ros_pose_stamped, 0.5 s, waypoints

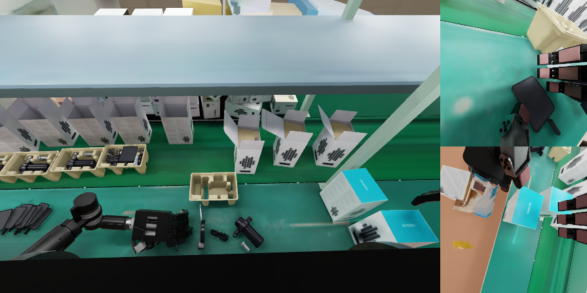R 234 -689 324, 26 85 -46, 77 -47 -44, 100, tips -34 87 164, 25 194 214, 20 220 190, 21 239 159. L 341 201 20, -55 -41 -73, -64 76 5, 61, tips -32 -95 157, -2 -174 181, -25 -183 148, -28 -199 119. Base. Camera 114 -1 918, 61 -2 -79, -3 -100 1
right_pose: {position: {x: 0.2338, y: -0.6894, z: 0.3236}, orientation: {x: -0.793, y: -0.317, z: -0.326, w: 0.406}}
right_gripper: {position: 0.1001}
right_thumb: {thumb_x: -0.0340, thumb_y: 0.0873, thumb_z: 0.1638}
right_index: {index_x: 0.0251, index_y: 0.1941, index_z: 0.2143}
right_middle: {middle_x: 0.0201, middle_y: 0.2200, middle_z: 0.1899}
right_ring: {ring_x: 0.0211, ring_y: 0.2388, ring_z: 0.1590}
left_pose: {position: {x: 0.3408, y: 0.2013, z: 0.0202}, orientation: {x: 0.327, y: -0.870, z: 0.104, w: 0.355}}
left_gripper: {position: 0.0614}
left_thumb: {thumb_x: -0.0318, thumb_y: -0.0951, thumb_z: 0.1572}
left_index: {index_x: -0.0017, index_y: -0.1735, index_z: 0.1810}
left_middle: {middle_x: -0.0252, middle_y: -0.1827, middle_z: 0.1479}
left_ring: {ring_x: -0.0277, ring_y: -0.1991, ring_z: 0.1188}
base: {forward: 0.0000, left: 0.0000, turn_left: 0.000}

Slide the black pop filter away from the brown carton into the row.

right_pose: {position: {x: 0.2336, y: -0.6895, z: 0.3236}, orientation: {x: -0.793, y: -0.317, z: -0.326, w: 0.406}}
right_gripper: {position: 0.0997}
right_thumb: {thumb_x: -0.0342, thumb_y: 0.0873, thumb_z: 0.1638}
right_index: {index_x: 0.0248, index_y: 0.1939, index_z: 0.2142}
right_middle: {middle_x: 0.0200, middle_y: 0.2199, middle_z: 0.1899}
right_ring: {ring_x: 0.0207, ring_y: 0.2386, ring_z: 0.1588}
left_pose: {position: {x: 0.3399, y: 0.1962, z: 0.0200}, orientation: {x: 0.331, y: -0.868, z: 0.106, w: 0.354}}
left_gripper: {position: 0.0606}
left_thumb: {thumb_x: -0.0319, thumb_y: -0.0951, thumb_z: 0.1572}
left_index: {index_x: -0.0018, index_y: -0.1742, index_z: 0.1815}
left_middle: {middle_x: -0.0250, middle_y: -0.1822, middle_z: 0.1475}
left_ring: {ring_x: -0.0279, ring_y: -0.1989, ring_z: 0.1186}
base: {forward: 0.0000, left: 0.0000, turn_left: 0.001}
